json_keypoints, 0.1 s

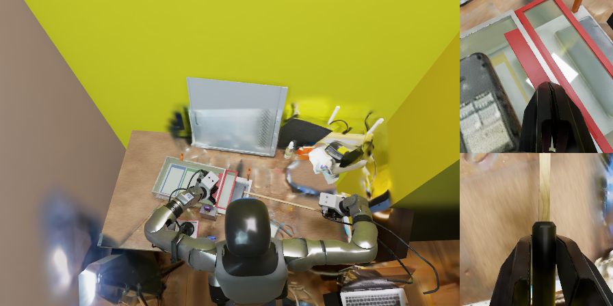R 183 -322 95, 11 34 -93, 94 -33 -1, 18. L 312 111 76, 47 -50 -72, -73 -69 0, 0. Camera -143 41 1156, 50 1 -87, -3 -100 -2
{"right": {"points": [169.9, -363.3, 207.5, 165.2, -316.1, 95.7, 201.0, -328.8, 95.3]}, "left": {"points": [255.2, 171.6, 163.1, 304.9, 104.3, 76.4, 319.4, 118.0, 76.4]}}

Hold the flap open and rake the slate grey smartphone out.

{"right": {"points": [161.8, -377.0, 212.4, 167.5, -333.5, 100.3, 186.1, -340.8, 100.2]}, "left": {"points": [254.5, 167.9, 171.2, 303.9, 100.3, 84.6, 318.5, 114.0, 84.6]}}
